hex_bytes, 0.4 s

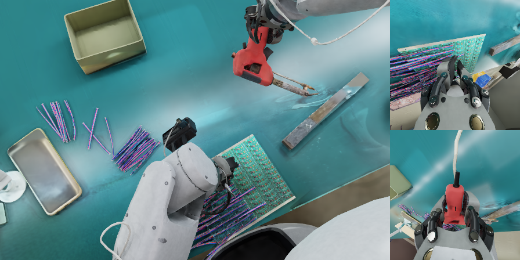R 136 736 437, -17 96 23, 97 21 -14, 39. L 65 811 147, 36 91 22, 78 -42 47, 0. Camera 850, 0 96 28, 100 0 0

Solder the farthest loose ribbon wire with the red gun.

77A82974C8C88EAB46FFF8037D9847800800800FFF
